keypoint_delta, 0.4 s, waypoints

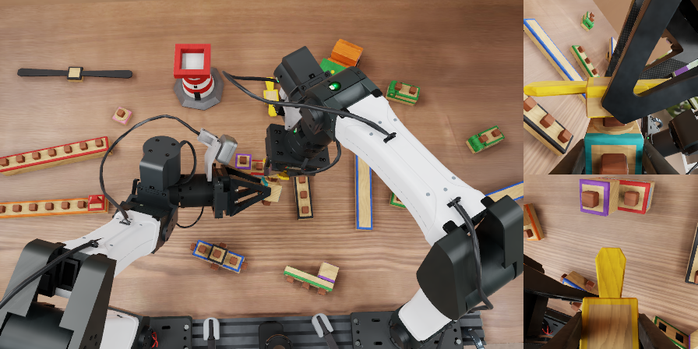R 32 723 249, -39 91 -13, 92 39 1, 31. L 6 744 222, 98 19 10, 21 -76 -61, 31. Camera 885, 1 95 31, 100 -1 0

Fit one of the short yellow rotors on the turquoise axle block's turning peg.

R492519481528506475472482473 L499485511492523536504473500
